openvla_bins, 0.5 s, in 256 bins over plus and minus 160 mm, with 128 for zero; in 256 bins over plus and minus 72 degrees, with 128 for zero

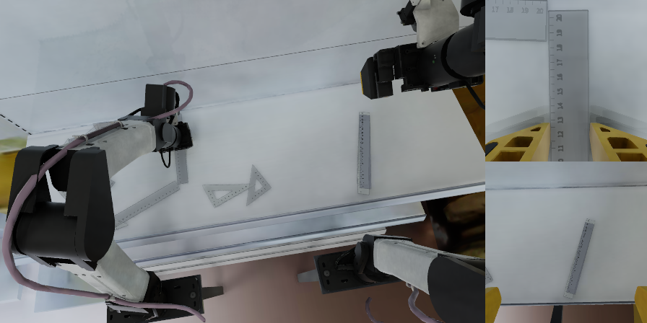R 260 -137 477, 0 -9 100, 99 -15 -1, 94. L -174 -60 793, 1 -2 100, 98 -18 -1, 26. Camera 711, -6 -38 -92

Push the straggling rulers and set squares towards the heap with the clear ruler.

128 128 128 128 128 128 255 82 133 125 128 129 128 58
